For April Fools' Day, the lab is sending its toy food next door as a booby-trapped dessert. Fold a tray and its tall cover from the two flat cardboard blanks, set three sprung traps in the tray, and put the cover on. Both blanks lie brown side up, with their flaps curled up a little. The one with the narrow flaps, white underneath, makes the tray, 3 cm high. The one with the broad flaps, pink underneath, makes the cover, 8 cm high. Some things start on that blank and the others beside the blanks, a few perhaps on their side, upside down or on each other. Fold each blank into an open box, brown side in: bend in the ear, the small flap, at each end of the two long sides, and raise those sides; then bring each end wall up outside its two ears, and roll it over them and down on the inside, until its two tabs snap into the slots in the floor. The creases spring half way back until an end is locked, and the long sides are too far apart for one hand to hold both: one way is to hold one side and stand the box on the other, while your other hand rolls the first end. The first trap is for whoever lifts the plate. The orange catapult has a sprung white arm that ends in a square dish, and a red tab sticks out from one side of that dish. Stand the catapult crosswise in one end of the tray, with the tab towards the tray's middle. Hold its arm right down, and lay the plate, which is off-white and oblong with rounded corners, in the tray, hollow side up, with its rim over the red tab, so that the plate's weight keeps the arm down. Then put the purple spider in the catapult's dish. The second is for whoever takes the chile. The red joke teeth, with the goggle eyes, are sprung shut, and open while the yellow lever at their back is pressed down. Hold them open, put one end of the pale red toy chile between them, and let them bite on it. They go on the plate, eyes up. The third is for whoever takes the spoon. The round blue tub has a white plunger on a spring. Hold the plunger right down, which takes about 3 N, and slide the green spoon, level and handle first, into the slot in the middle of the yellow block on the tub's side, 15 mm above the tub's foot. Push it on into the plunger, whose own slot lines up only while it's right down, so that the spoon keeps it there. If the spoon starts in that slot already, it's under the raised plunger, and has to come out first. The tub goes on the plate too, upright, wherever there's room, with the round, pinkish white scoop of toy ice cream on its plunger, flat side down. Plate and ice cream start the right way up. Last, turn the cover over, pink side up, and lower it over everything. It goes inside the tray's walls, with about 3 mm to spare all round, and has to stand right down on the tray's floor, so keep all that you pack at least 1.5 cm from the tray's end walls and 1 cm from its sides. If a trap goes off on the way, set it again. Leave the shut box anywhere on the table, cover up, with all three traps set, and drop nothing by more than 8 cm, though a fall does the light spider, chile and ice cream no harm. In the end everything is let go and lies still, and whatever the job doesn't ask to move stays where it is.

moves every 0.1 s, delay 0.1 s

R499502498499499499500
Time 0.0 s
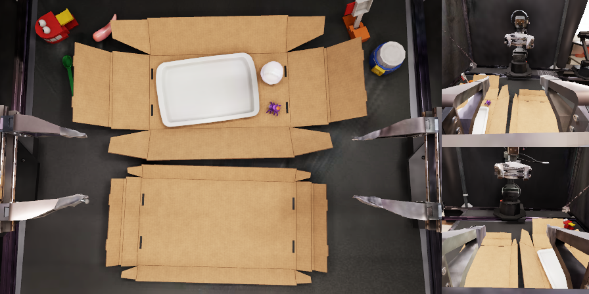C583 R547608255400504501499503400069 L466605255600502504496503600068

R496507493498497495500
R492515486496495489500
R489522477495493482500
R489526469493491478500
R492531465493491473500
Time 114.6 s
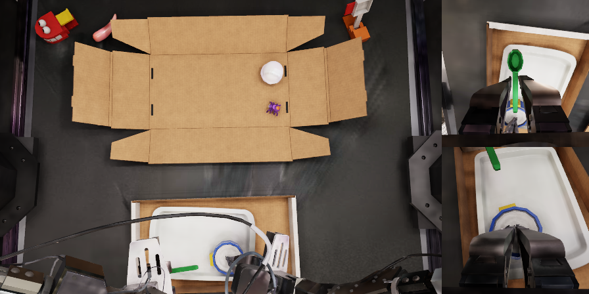C583 R509672214428568514480500402000 L480664210500600500514500401007

R504509501 L500497499
R504509501 L500497500
R505510500 L500497500
R505510501
R504510501
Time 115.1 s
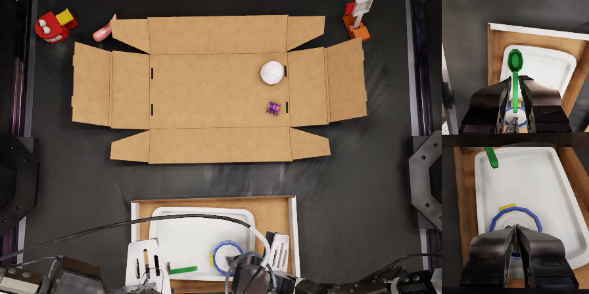C583 R509672214428568514480500402000 L480663210500600500514500401007

R504509501
R505510501
R504509501
R504509501 L503510501
R504509500 L505518501
R505510500 L504519502
R505510501 L502520503
R504509500 L502519503
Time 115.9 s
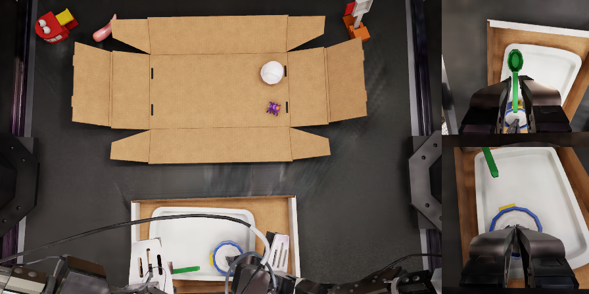C583 R509672214428568514480500402000 L481666209502600499514499401007

R505510500 L503519503
R505509500 L503515504
R505510500 L503513504
R505510501 L503513504
R505509501 L502515504
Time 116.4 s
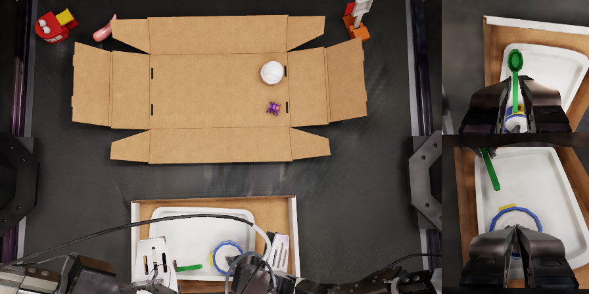C583 R509672214428568514480500402000 L482671209502600499513499401007

R504509501 L503514504
R505510501 L502513504
R504509501 L501510504
R504509501 L501508504
R504509501 L501507504
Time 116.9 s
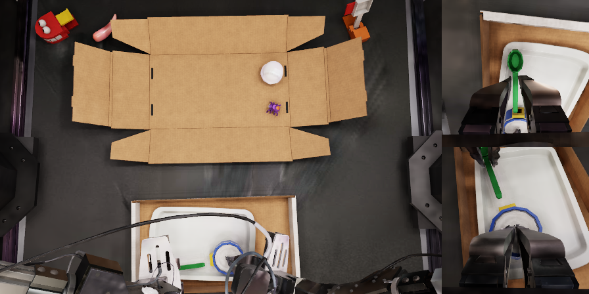C583 R509672214428568514480500402000 L483673209502600499513499401007

R505510501 L500507504
R504510500 L501506504
R504509500 L501506504
R505510500 L500504503
R505510501 L500502502
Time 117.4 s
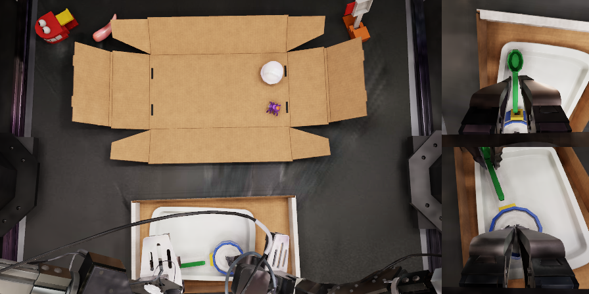C583 R509672214428568514480500402000 L483675210501600500514500401007

R505510501
R504509501
R504509501
R504509501
R504509500
R505510501
R505510501
R505510501 L501503500
R504509501 L501507500
R504509501 L504505500
R504509501 L506502500
R505509500 L508500500
